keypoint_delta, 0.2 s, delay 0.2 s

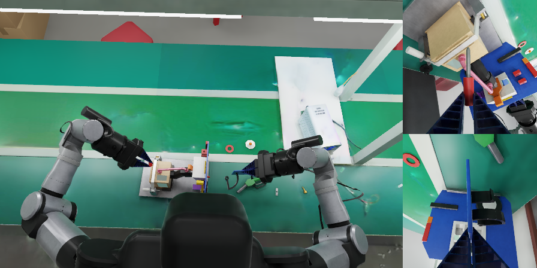R 182 1067 323, -65 76 7, 3 12 -99, 4. L -185 1034 341, 60 79 -12, 54 -29 79, 13. Camera 1227, 1 91 41, 100 -1 0

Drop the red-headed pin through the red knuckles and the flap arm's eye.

R487489520501504492500501500 L545486519512488490531478507
